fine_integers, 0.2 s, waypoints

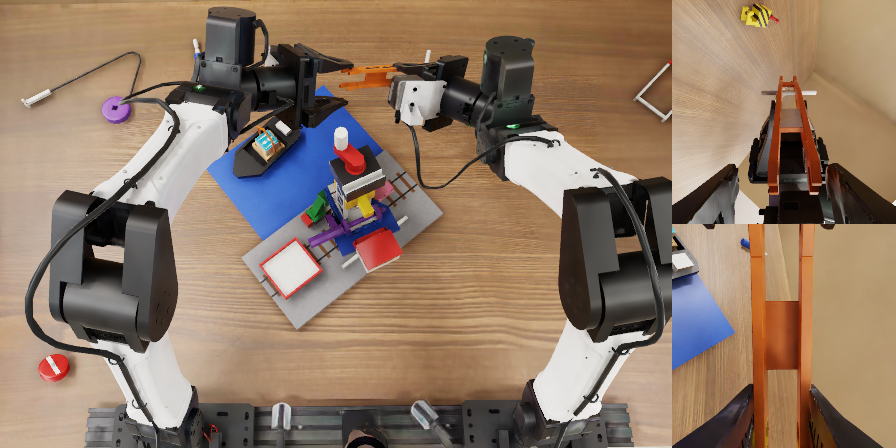R 500 -70 153, 59 72 -36, 64 -14 76, 28. L 468 18 188, 33 -84 -43, 64 -14 76, 47. Camera 29 21 890, 31 1 -95, -1 -100 -1
49962,-6977,15340,15600,20358,17576,2806,46836,1820,18836,17952,9183,-1289,4731

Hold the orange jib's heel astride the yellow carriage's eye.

49963,-6978,15337,15601,20358,17576,0,47348,1631,18854,17935,9253,-1212,4676
